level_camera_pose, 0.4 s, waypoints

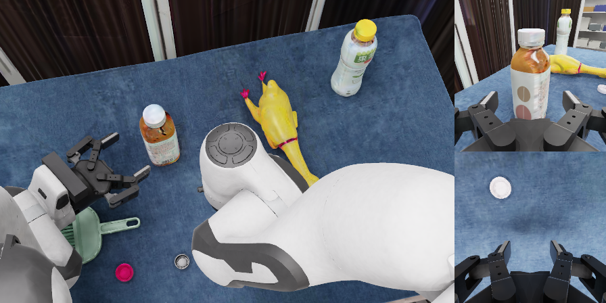R 6 970 273, 0 100 0, 19 0 -98, 53. L -182 935 380, 70 26 67, 69 -1 -72, 85. Camera 1038, 0 93 38, 100 0 0
R502743318500600500519500402053 L454734345570526567569499428085

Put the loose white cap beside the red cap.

R520744334500600499519499402053
